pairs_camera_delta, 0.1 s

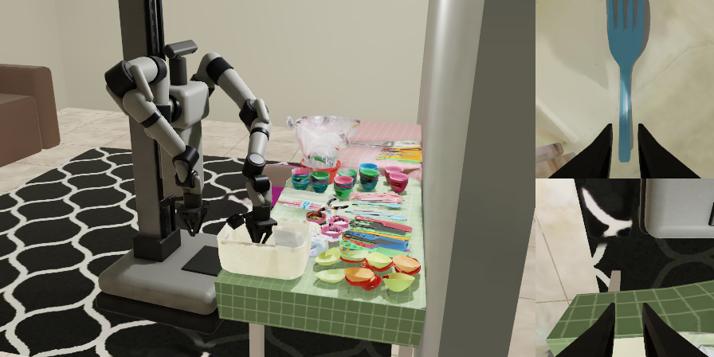R -231 167 1707, 0 94 34, 35 -31 88, 21. L -30 206 1686, -9 95 30, -51 -30 81, 20. Camera 821, 0 -94 -34

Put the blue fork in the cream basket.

R: position x=+0 y=+0 z=+0 rotation rx=+0.0 ry=+0.0 rz=-0.1 grip=-1 | L: position x=-1 y=-21 z=-9 rotation rx=-0.1 ry=+0.2 rz=-0.3 grip=-1
